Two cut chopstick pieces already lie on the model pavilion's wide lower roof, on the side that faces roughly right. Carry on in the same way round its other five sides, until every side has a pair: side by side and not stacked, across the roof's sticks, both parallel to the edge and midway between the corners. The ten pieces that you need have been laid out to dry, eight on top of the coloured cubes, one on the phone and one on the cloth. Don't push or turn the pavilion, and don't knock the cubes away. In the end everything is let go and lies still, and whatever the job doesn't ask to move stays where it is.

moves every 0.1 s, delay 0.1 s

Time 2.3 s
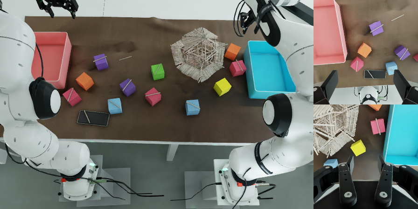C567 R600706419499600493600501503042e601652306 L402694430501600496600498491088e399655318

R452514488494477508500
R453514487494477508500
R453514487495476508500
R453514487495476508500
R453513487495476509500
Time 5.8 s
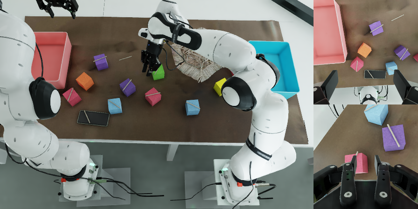C567 R485757399469580448442527576036e577676341 L402694430501600496600498491088e399655318

R452519497501484519500
R455517498500486518500
R459515499500488517500
R469509501500492513500
R473507502500493511500
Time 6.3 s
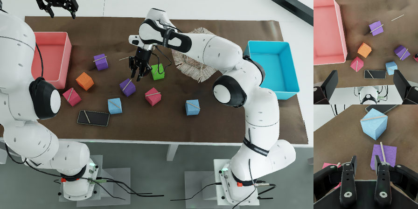C567 R471766397466575444424513563036e572685347 L402694430501600496600498491088e399655318

R476505502500494510500
R477503501500494510500
R480504501500495509500
R482504501500496508500
R484505501500497507500
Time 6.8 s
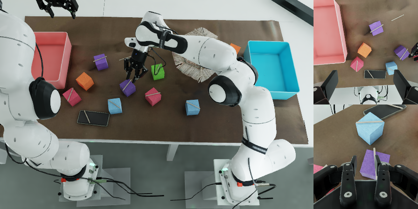C567 R465769396464573442418506557036e570691350 L402694430501600496600498491088e399655318

R485503502500498506500
R487504502500498505500
R488505502500499505500
R490505502500499504500
R491503502500499504500
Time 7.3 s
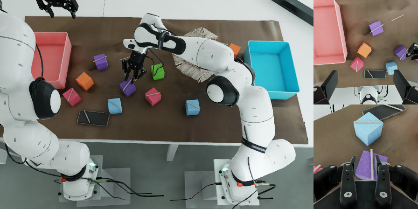C567 R463772396463572441417503555036e568693351 L402694430501600496600498491088e399655318

R492500502500500503500
R492498503500500503500
R492497502
R492498502
R493499502
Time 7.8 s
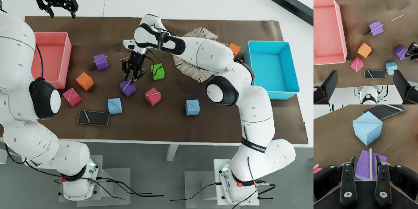C567 R462772396463571441416502555036e568694351 L402694430501600496600498491088e399655318

R496500502
R498501501
hold
hold
hold
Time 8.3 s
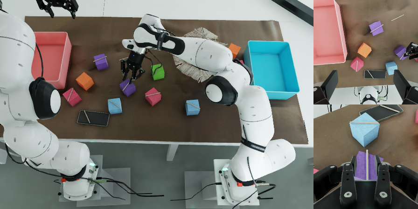C567 R461772397461571441416500555036e568696352 L402694430501600496600498491088e399655318

R502498500
R502499500
R502499500
R502499500
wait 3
R499506498
R498512497
R497514497
R496518497
R496518497
R497517498
R498514498
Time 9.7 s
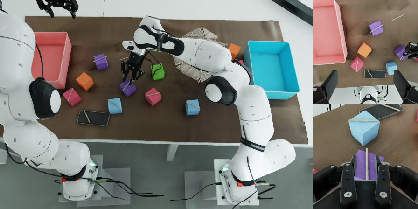C567 R460775397461570440417500555036e567697353 L402694430501600496600498491088e399655318

R498514499
R499514499
R499514499
R499512499
R499510499
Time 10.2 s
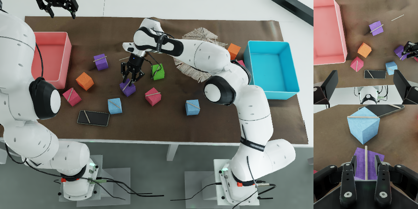C567 R460778397461570440417500555036e567699353 L402694430501600496600498491088e399655318

R499508499
R499507499
R499506499
R500506499
R500506499
R501506499
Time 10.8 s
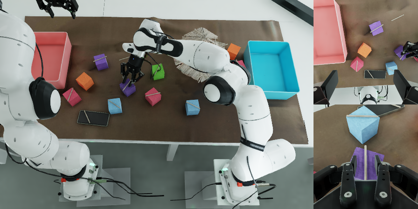C567 R459779397460570440417500555036e567699353 L402694430501600496600498491088e399655318

R502504500
R502502500
R502502501
R502501500
R502501500
R502501500
R502501500
R502501500
R502501500
R502501500
R502501500
R502503500
R502506500
R502505500500500499464
R502505500500500499464
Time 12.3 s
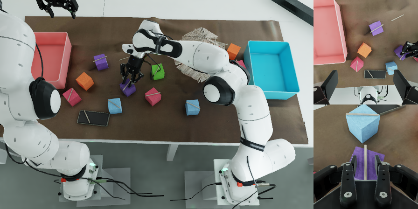C567 R459781396461570441416500555036e566699353 L402694430501600496600498491088e399655318

R502505500500500499464
R502506499500500499480
R502497499500500499495
R503488500
R509478507499503498500
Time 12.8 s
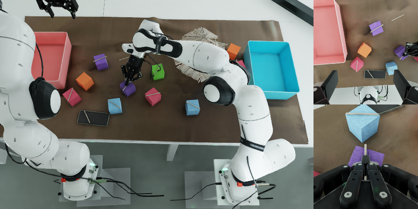C567 R459780397461571441417500555003e567699353 L402694430501600496600498491088e399655318

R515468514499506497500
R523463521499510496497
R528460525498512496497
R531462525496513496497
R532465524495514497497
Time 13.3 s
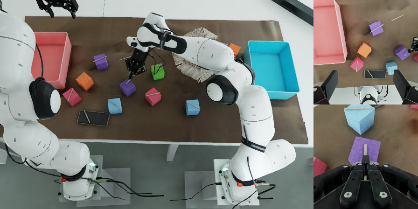C567 R467774407459575448423502564000e571694353 L402694430501600496600498491088e399655318

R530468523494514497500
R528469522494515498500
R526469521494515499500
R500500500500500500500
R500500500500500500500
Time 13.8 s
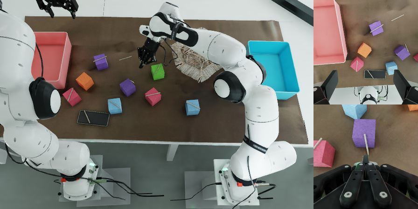C567 R479770418456577453433506574000e576690353 L402694430501600496600498491088e399655318

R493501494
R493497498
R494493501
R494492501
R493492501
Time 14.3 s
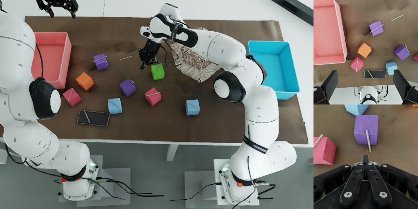C567 R480772417458577453432507573000e576690352 L402694430501600496600498491088e399655318

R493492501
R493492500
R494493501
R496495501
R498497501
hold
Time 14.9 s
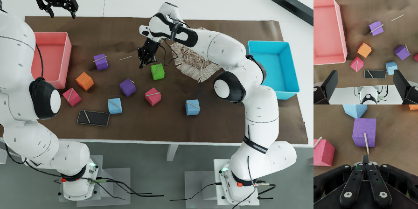C567 R479770417457577454432506573000e576690352 L402694430501600496600498491088e399655318

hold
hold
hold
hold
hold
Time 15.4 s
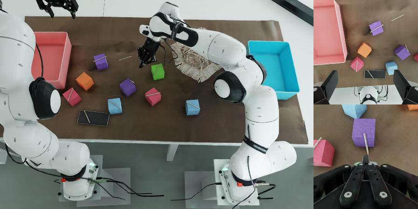C567 R479770417456577454433506574000e576690352 L402694430501600496600498491088e399655318

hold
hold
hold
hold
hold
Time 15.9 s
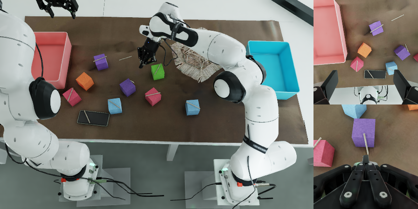C567 R478770417456577453433506574000e576690353 L402694430501600496600498491088e399655318

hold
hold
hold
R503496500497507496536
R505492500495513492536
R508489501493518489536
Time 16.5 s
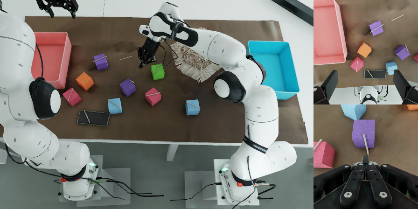C567 R478769417455576453437511577013e576690352 L402694430501600496600498491088e399655318

R511486501493521487524
R513484500493522486511
R514484499493522485500
R515486496493522485500
R515488493493522485500
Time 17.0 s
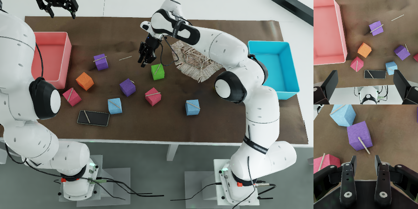C567 R479765419454576455460527587037e577688351 L402694430501600496600498491088e399655318

R515489492493522485500
R515490492493523485500
R514491493494523485500
R513492494494523485500
R512493494494524486500
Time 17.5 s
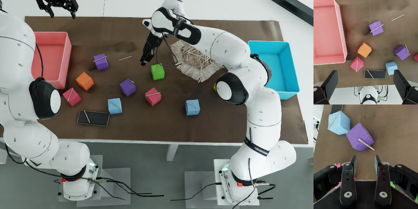C567 R482761418455578457494545589037e577683348 L402694430501600496600498491088e399655318

R511494495494524486500
R510496495495525487500
R509496496495525487500
R509497496495525488500
R509497495495525488500
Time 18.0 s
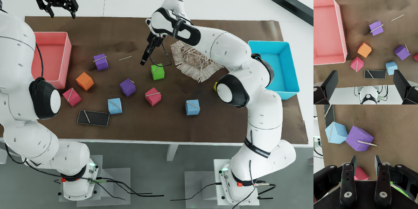C567 R482759417455580460524554581037e576680345 L402694430501600496600498491088e399655318

R508498495495525488500
R508498495495525488500
R507499495495525489500
R506499495495525489500
R506500495495526489500
